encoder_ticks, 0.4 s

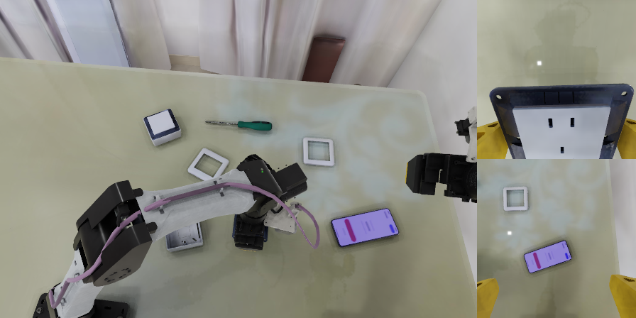R joints -13 76 99 -83 -5 -12, 274 -353 323, 49 -2 -87, 1 -100 3, 94. L joints -56 125 101 -65 -1 34, 235 -41 58, 2 0 -100, -100 1 -2, 82. Camera 10 -17 804, 47 3 -88, 11 -99 2
1905,2917,3169,1103,1989,1910,94,1406,3470,3195,1306,2042,2436,82

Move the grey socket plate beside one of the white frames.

1905,2917,3169,1103,1989,1910,94,1501,3561,3281,1290,2042,2551,71
